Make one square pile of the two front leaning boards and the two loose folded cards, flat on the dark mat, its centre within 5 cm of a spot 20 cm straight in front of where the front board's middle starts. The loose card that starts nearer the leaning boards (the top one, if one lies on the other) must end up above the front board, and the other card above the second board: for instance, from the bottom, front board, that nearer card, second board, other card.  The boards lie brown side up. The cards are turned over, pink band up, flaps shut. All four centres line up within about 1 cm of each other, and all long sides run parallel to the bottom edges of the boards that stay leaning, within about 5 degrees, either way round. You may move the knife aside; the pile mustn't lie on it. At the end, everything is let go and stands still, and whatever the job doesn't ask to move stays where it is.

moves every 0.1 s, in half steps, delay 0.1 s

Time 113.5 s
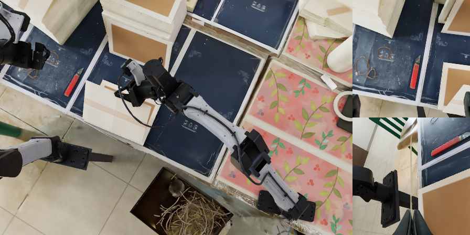C581 R447727302408539498528570566004 L395690325510589544598500478098

R496516495
R499508496
hold
hold
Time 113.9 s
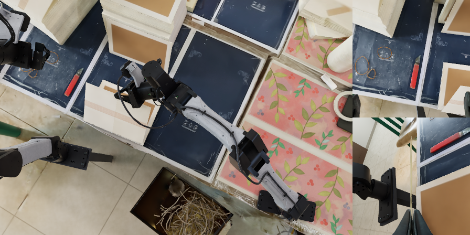C581 R447729301408540497527569567004 L395690325510589544598500478098

hold
hold
R500504500500500500509
R500508500
R502518501501502502500
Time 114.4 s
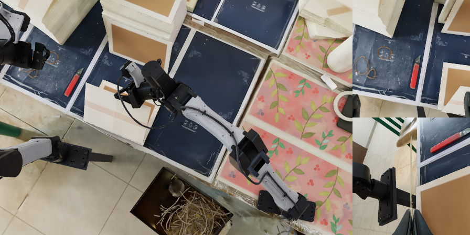C581 R447729301408540497527569567004 L395690325510589544598500478098

R502526501502504501500
R509540510
R512532519
R516540533
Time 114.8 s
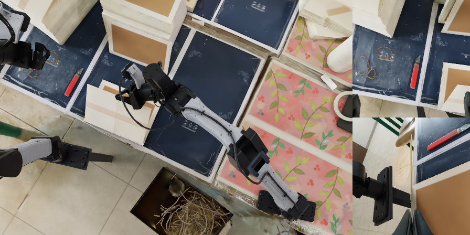C581 R446733301408538497526568568004 L395690325510589544598500478098

R521558544
R525578549
R526590555
R523594550501504496509
